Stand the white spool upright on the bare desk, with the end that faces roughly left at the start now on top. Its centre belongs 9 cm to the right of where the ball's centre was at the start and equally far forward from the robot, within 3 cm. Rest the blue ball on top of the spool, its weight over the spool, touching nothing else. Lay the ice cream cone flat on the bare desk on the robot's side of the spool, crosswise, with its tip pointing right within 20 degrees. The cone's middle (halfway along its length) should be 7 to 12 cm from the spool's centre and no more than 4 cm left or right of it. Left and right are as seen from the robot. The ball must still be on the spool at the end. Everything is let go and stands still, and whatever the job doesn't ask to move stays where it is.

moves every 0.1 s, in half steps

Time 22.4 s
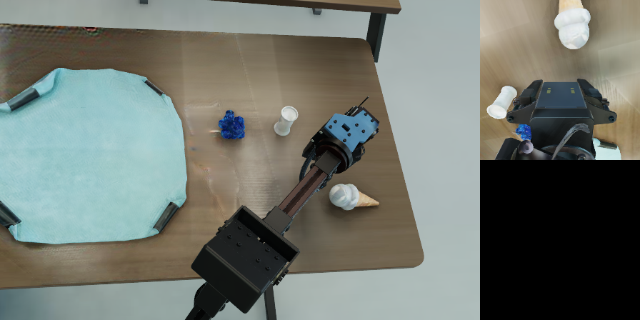C561 R564672342489599502514500599047

R578496467496478485500
R576498466496480485500
R550502475497490490500
R533518485497496493500
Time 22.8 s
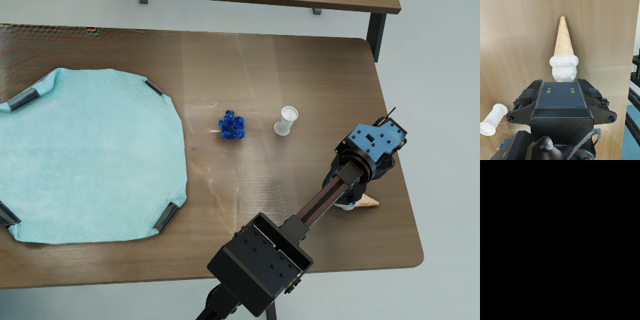C561 R575671337498600499502501600047

R525530489499492494500
R517528493500494497500
R512528494
R510530493
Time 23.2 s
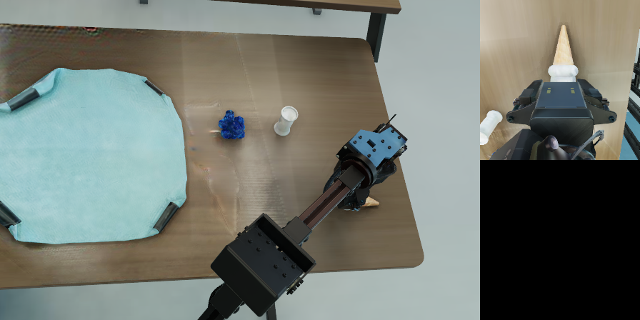C561 R577675337500600500498500600047

R507530493
R507528493
R506524495
R506520495
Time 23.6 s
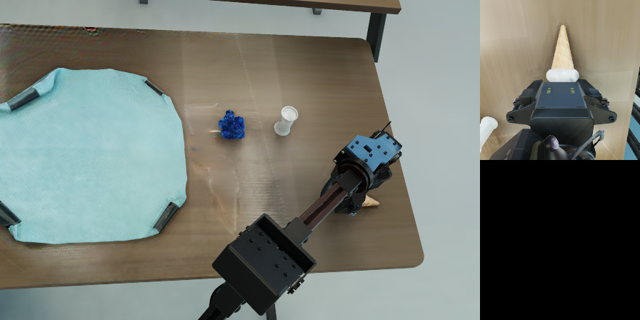C561 R577679337500600500498500600047

R506518495
R508520496
R506520495
R506514495
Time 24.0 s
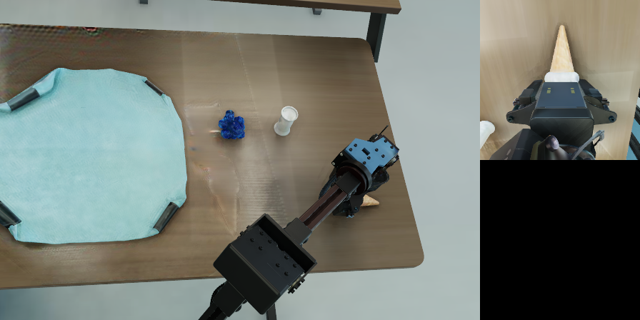C561 R577681337500600500498500600047

R506510495
R507506497
R507506497
R505508496
R507506497
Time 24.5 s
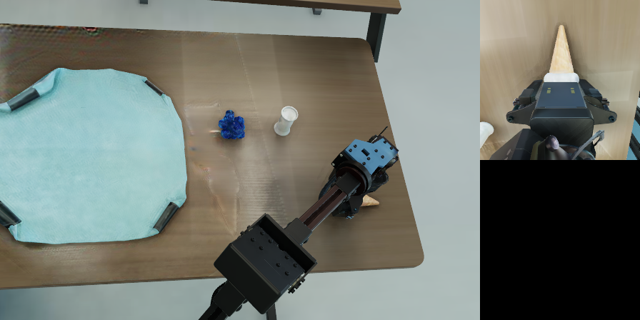C561 R577682337500600499499501600047

R505504496
R505504496
R503502500
hold
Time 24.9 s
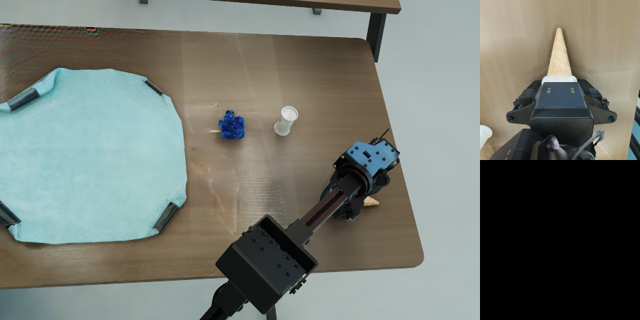C561 R578682336500600499499501600047

hold
hold
R500500500498500499477
R499500502500500500477
R499498502500500500483
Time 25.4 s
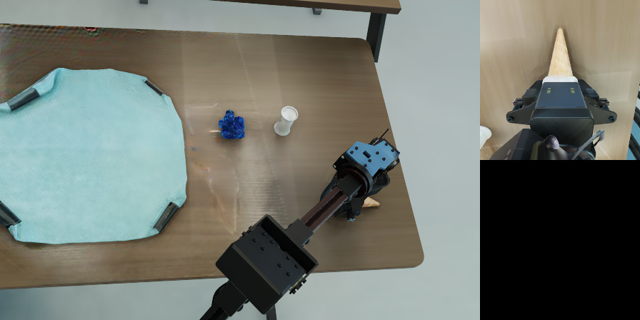C561 R578682336501600499499501600041

R499498502500500500484
R497500500500500500485
R497500500500500500485
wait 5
R498476503
R496454502
R475446507
R457444511
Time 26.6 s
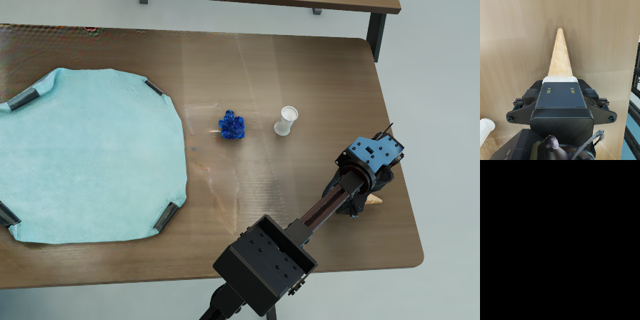C561 R577677336501600499500501600040

R437462519
R420484529
R416498531499494502490
R421504532500494500490
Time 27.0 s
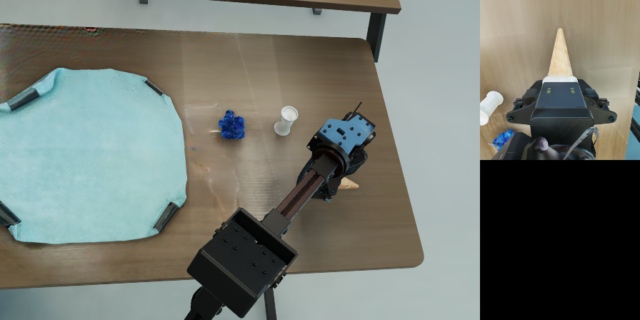C561 R564674340500600498500502600040

R430508529
R441508524501496498490
R456508517
R469512509
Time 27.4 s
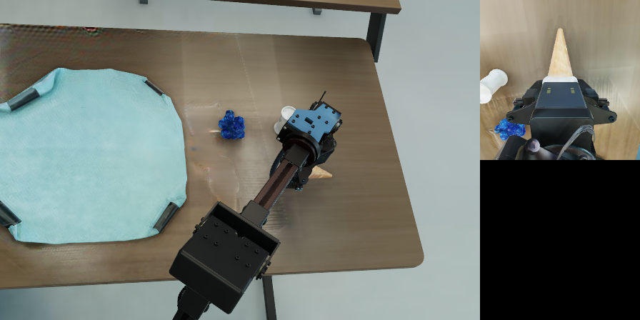C561 R555676344500600499498501600040

R478518506
R482520504
R485516504
R485516504497498500490
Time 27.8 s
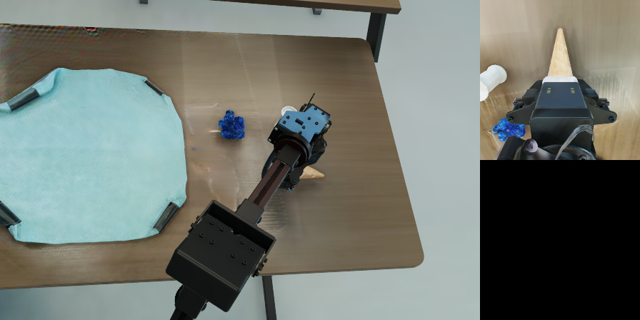C561 R553679345501600500498500600040

R489512502
R493512500
R493516500
R493518500
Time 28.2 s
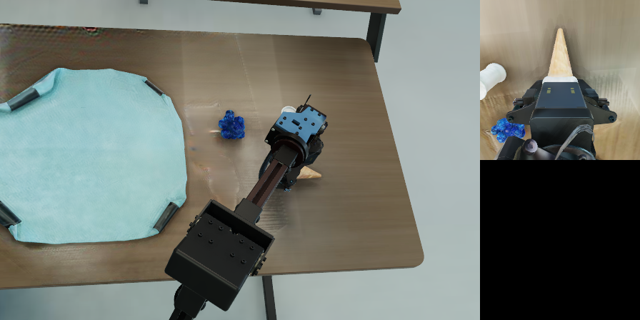C561 R552680345501600500497500600040

R496514499
R496508499
R496504499
R496504499
R497504500
R497504500
R497502500
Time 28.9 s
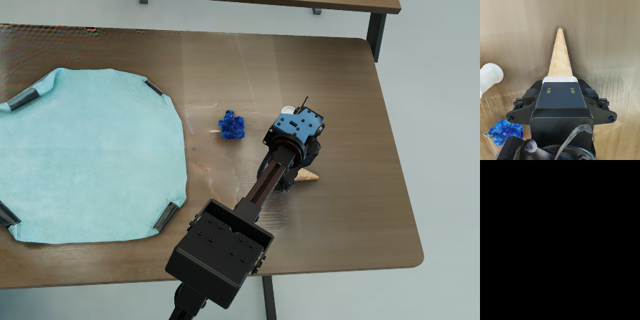C561 R551682345501600499497501600040

hold
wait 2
R500500500500500500514
R500500500500500500509
R500500500500500500507
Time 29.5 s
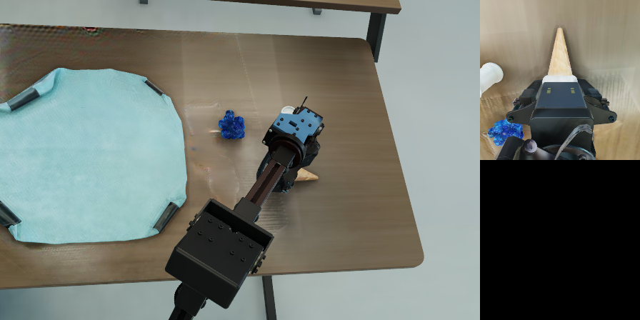C561 R551682345501600499497501600046

hold
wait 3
R500480503
R500458503503500500500
R499442502501496498500
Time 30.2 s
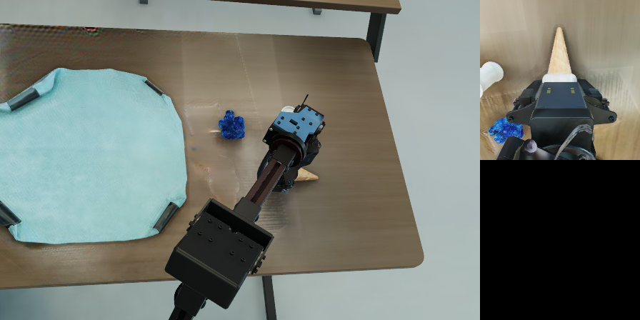C561 R551680345500600498497502600047

R498432503501494498500
R496440509505484496500
R492456511506476495500
R485476514507466493500
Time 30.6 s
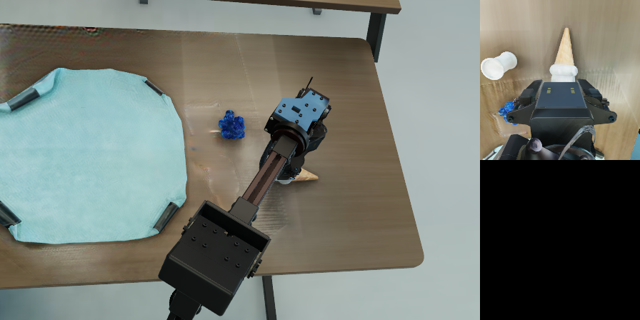C561 R550671347503600501487500599047

R481490516509462491500
R480496518510460493500
R477498518510458493500
R477498518510460493500
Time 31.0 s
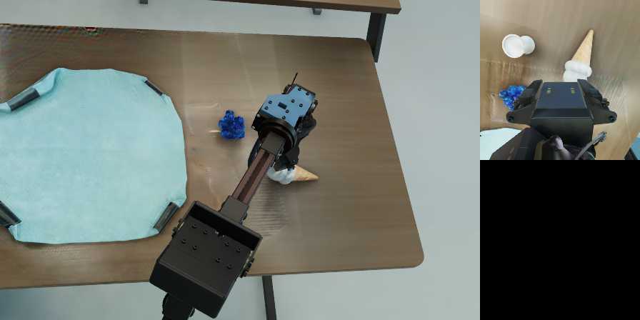C561 R547671350507599509461495592047

R476496520510460493500
R476494520510460493500
R476496520511460495500
R476494520511462495500
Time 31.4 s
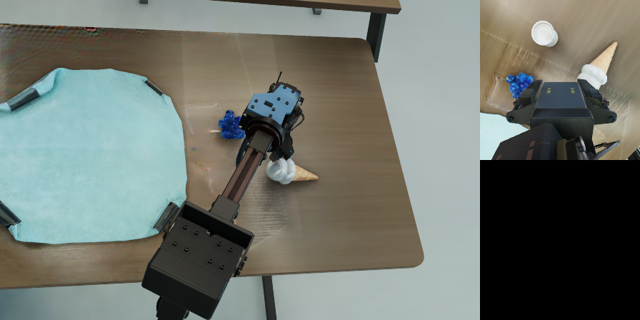C561 R544671354510598517437493577047

R479496519510462493500
R477500518509460494500
R476502520509460494500
R476500520509462494500
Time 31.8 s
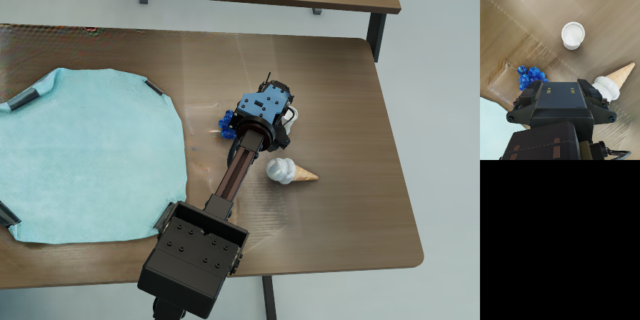C561 R541672357510597524420493560047

R477500518509462494500
R477500518509462494500
R477496518509462494500
R479492519510462493500
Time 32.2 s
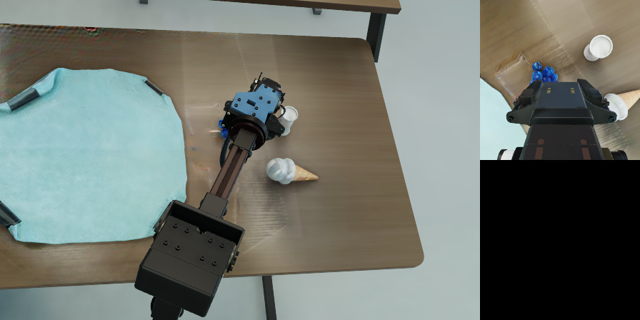C561 R537672361507594532406496533047

R480494518509466494500
R483492513508476496500
R486492509507478497500
R485494511507476497500
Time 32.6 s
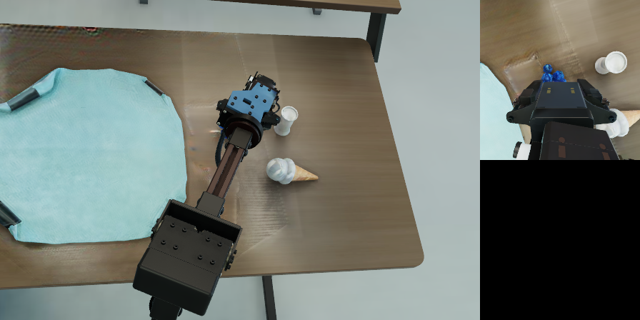C561 R534672363504593537401498516047

R486492512510478497500
R487492511507480497500
R488492506504484498500
R492492504504490498500
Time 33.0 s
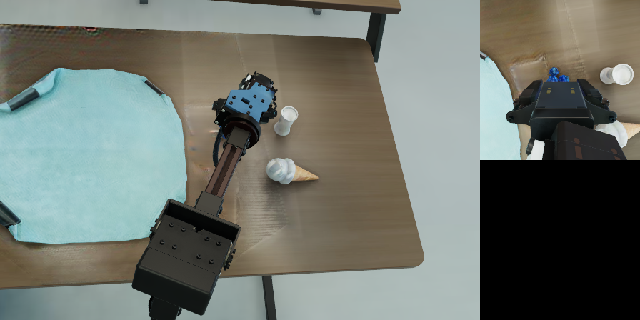C561 R533672364502592540400500504047

R495494504
R496494502
R496492502
R496494502
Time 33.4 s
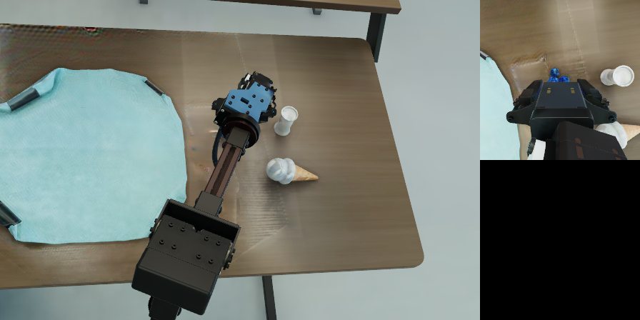C561 R532672365502591541400501504047

R496494502
R497494500
R500496500
hold
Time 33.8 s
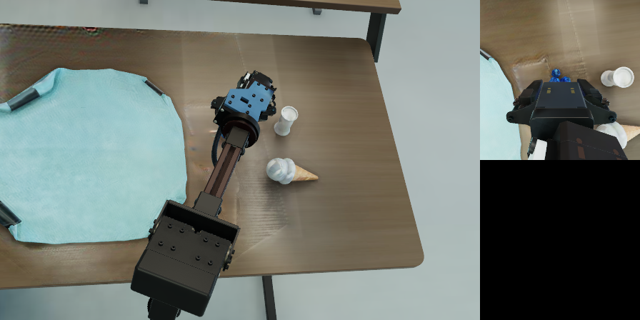C561 R532671365502591542400501503047

hold
hold
R497512500
R497522498499500502500
R496534499
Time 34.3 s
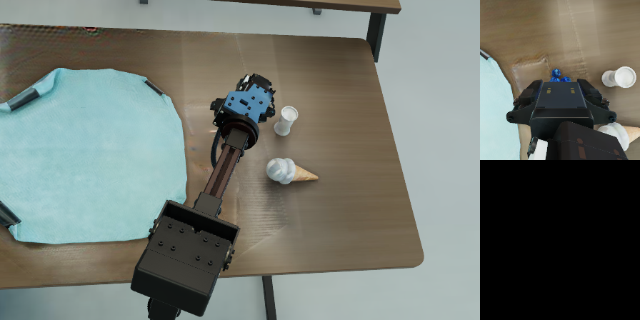C561 R532672365502590543400500503047

R496538502
R497532500
R497530498
R497526500
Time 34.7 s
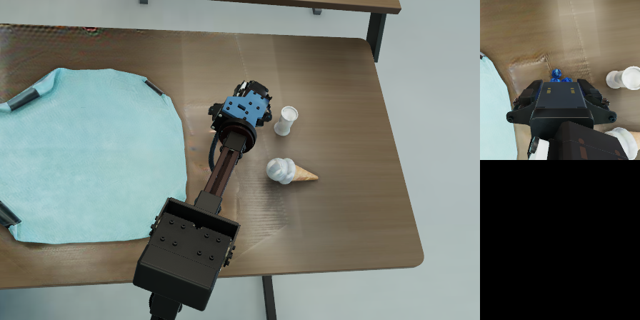C561 R532676365501590543400500503047

R497524500
R497524500
R497520500
R498520499
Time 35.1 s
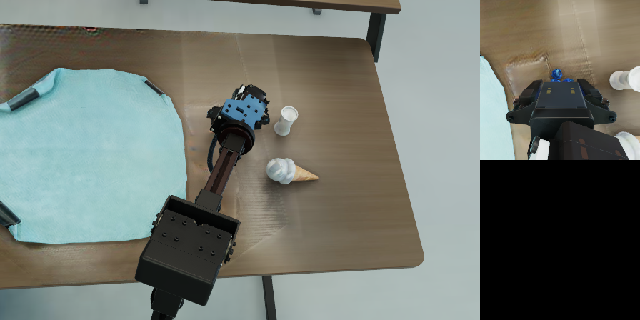C561 R531679366501590543400500502047

R497522500
R497516500
R498512499
R498508499
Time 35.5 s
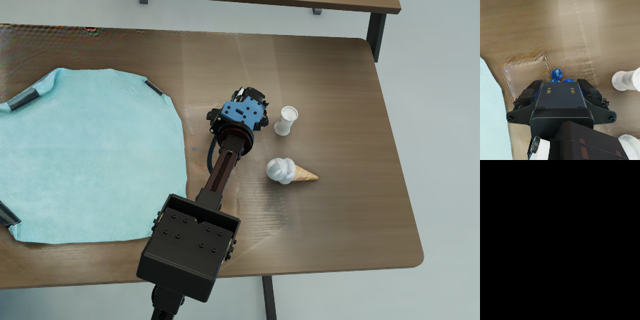C561 R531681366501590543400500502047

R498508499
R498508499
hold
hold
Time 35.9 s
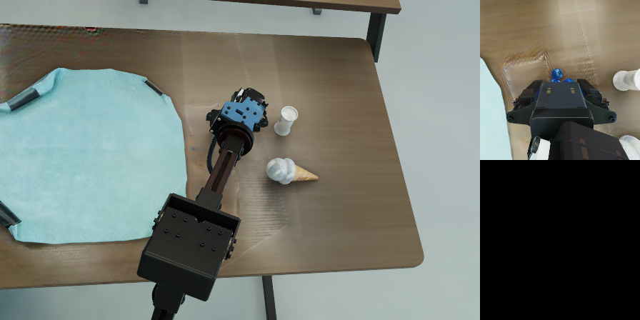C561 R531682366501591542400500502047

hold
hold
R500500500500500500477
R500500500500500500477
R500500500500500500479
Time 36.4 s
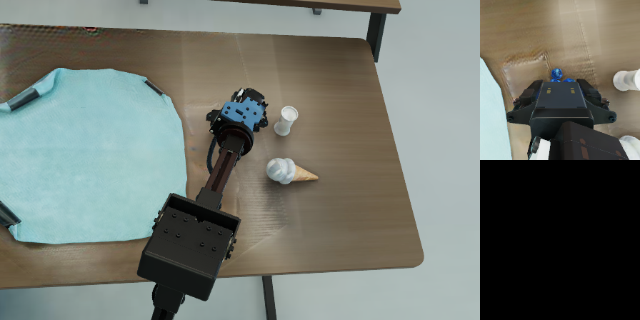C561 R531682366501591542400500502046

R500500500500500500479
R500500500500500500479
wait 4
R509474501501502498490
R516450502
R522424501
R529404504
R551410507
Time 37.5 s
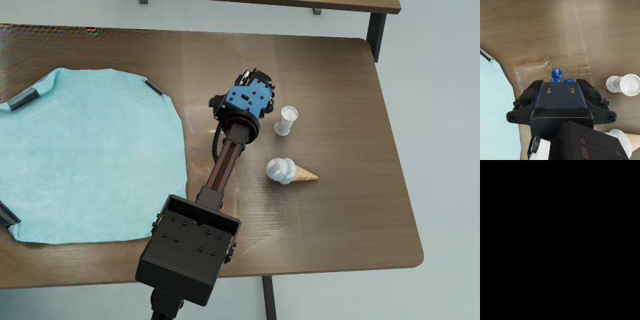C561 R532670367498591541400498500046

R576432508
R590466505
R589492503
R576506500496504502490
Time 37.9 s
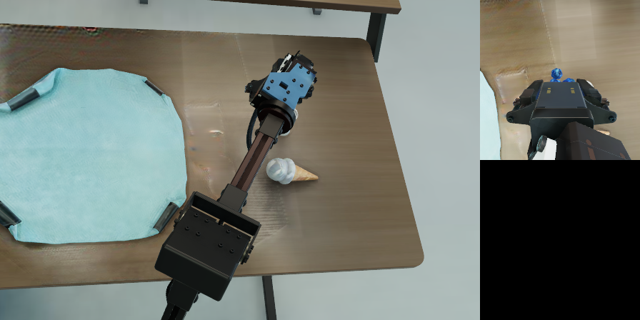C561 R545663369501590543400501500046

R550504499
R541508498
R537510497
R534508497
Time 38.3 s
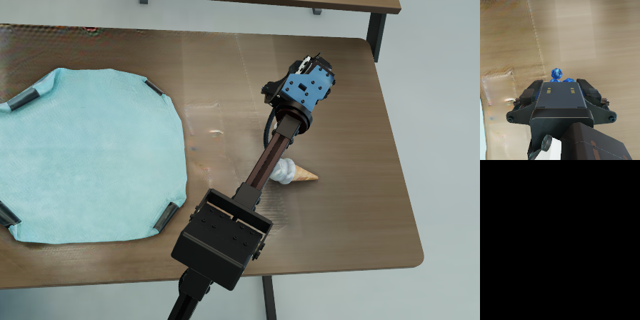C561 R551664370501591542400501500046

R527514493
R517514493
R512512494
R511510495
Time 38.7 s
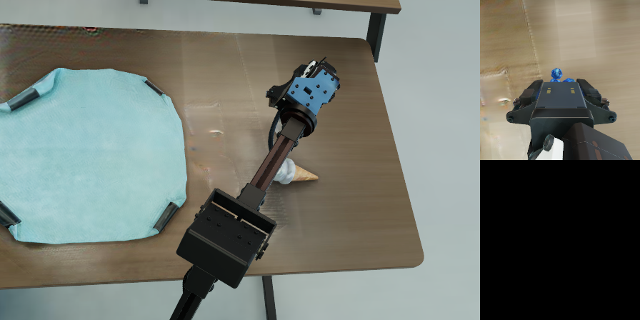C561 R553666370500591542400500500046

R512514494
R512514494
R512508494
R511502495
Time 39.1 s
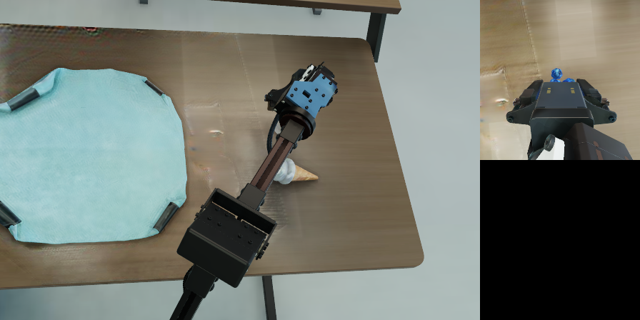C561 R553669370500591542400500500046

R511500495
R511498495
R511500495
R509500494
R508498496
R507498497
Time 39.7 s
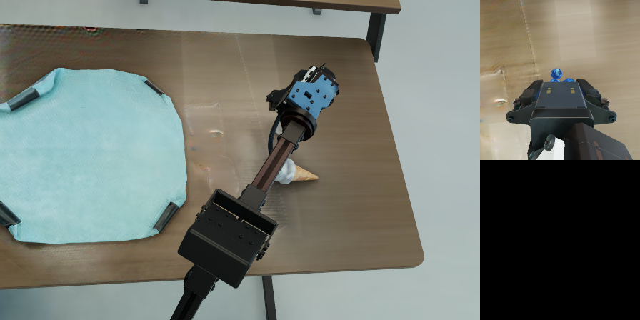C561 R554669370501591542400500501046

R504500498
R504500498
hold
hold
hold
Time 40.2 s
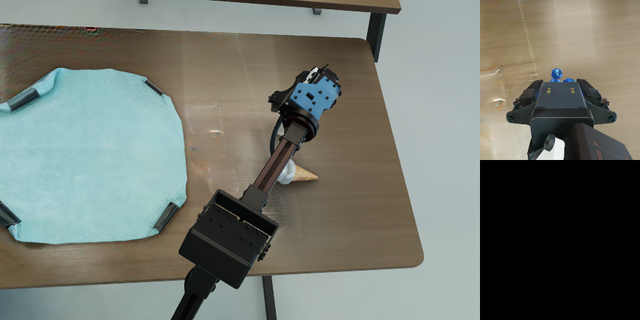C561 R554669369501591542400500502046

R498500499500500500514
hold
hold
hold
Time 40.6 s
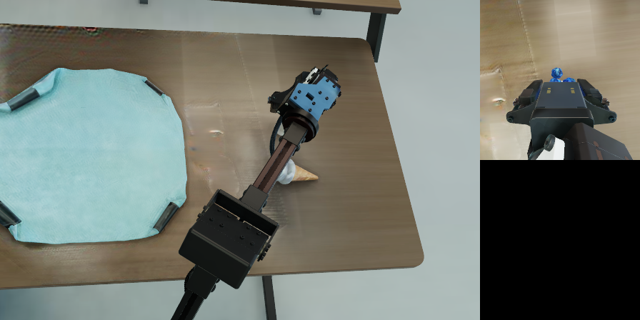C561 R554669369501591542400500502047

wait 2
R499482502
R499468502503502500500
R498460499
R498456496
R507442487
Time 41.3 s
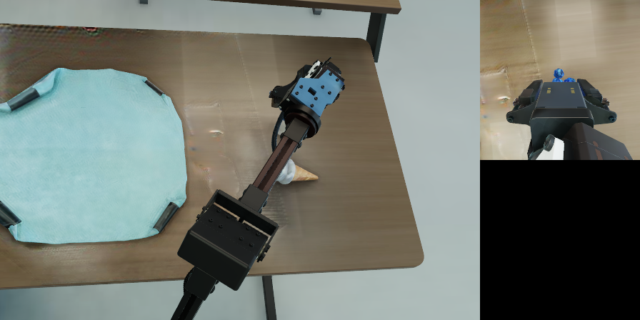C561 R554664369500591542400500500047

R515436479
R535428461501500498500
R551424446
R551440450
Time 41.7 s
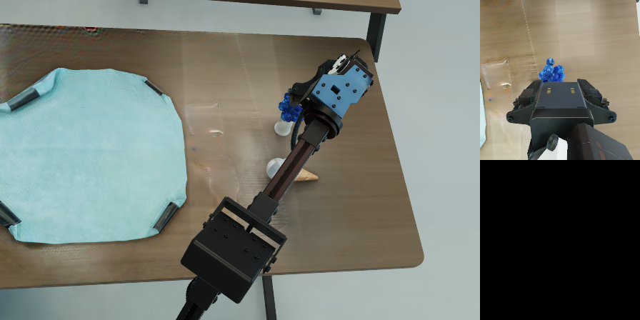C561 R558654363500591541400500500047

R544456460
R522476479
R506488492
R497492498
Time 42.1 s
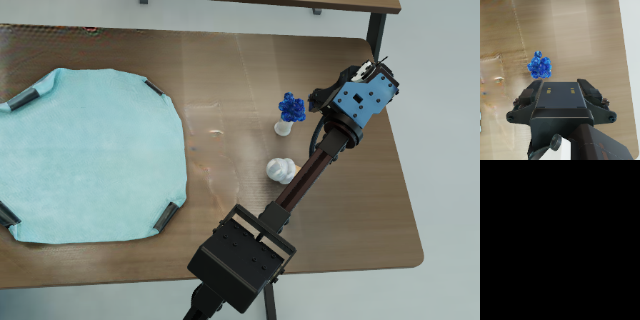C561 R564649358501591542400501502047

R496494499
R497492498
R497492498
R497494500
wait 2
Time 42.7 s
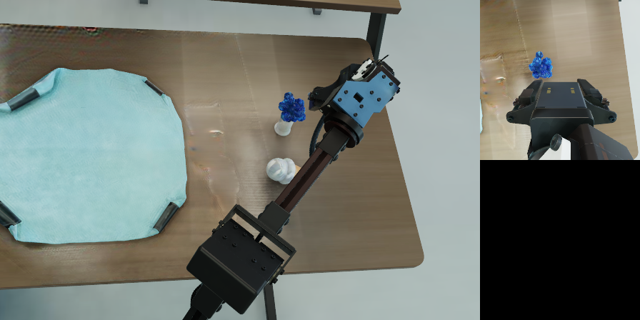C561 R564647358501591542400501502047

hold
hold
hold
hold
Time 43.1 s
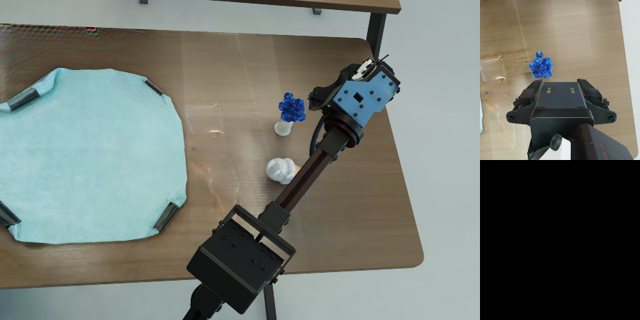C561 R564647358501591542400501502047

hold
hold
hold
hold
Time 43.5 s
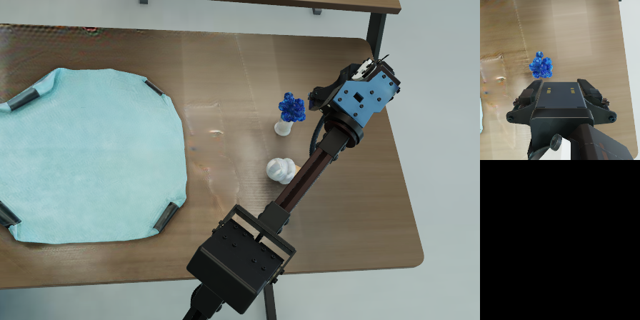C561 R564647358501591542400501502047

hold
hold
hold
hold
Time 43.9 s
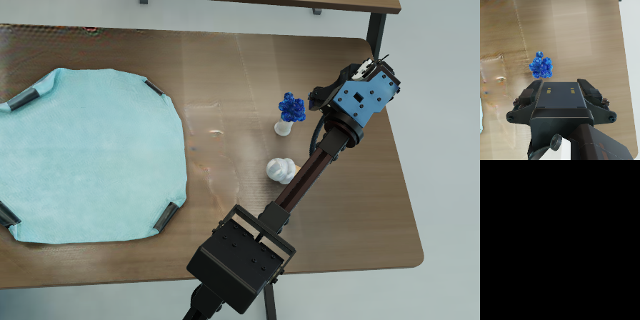C561 R564647358501591542400501502047

done
